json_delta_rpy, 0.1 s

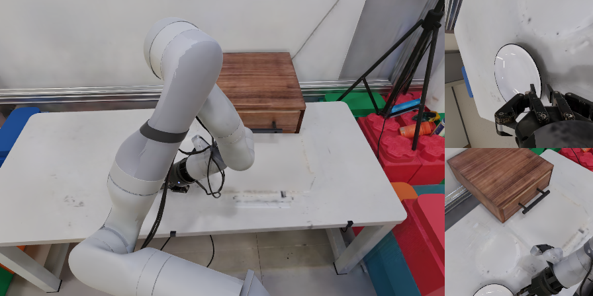R 314 212 45, -2 70 -72, 3 -72 -70, 27. Camera -122 -175 829, 63 24 -74, 35 -94 0

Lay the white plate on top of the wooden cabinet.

{"arm": {"position": {"x": 0.3, "y": 3.7, "z": -4.1}, "grip": 0.27}}
